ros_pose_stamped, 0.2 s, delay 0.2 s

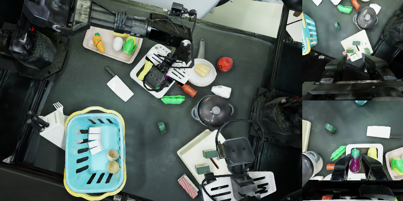R 3 8 72, 43 -19 -88, -40 -92 0, 27. L 225 223 228, -19 -10 -98, -46 89 0, 49. Camera 163 30 750, -13 -4 -99, -26 96 -1
right_pose: {position: {x: 0.0029, y: 0.0084, z: 0.0722}, orientation: {x: 0.950, y: -0.198, z: 0.236, w: 0.052}}
right_gripper: {position: 0.0271}
left_pose: {position: {x: 0.2250, y: 0.2234, z: 0.2281}, orientation: {x: 0.233, y: -0.966, z: 0.025, w: 0.105}}
left_gripper: {position: 0.0486}

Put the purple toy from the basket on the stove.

right_pose: {position: {x: 0.0034, y: 0.0058, z: 0.0557}, orientation: {x: 0.951, y: -0.195, z: 0.233, w: 0.055}}
right_gripper: {position: 0.0153}
left_pose: {position: {x: 0.2250, y: 0.2234, z: 0.2280}, orientation: {x: 0.233, y: -0.966, z: 0.026, w: 0.104}}
left_gripper: {position: 0.0495}
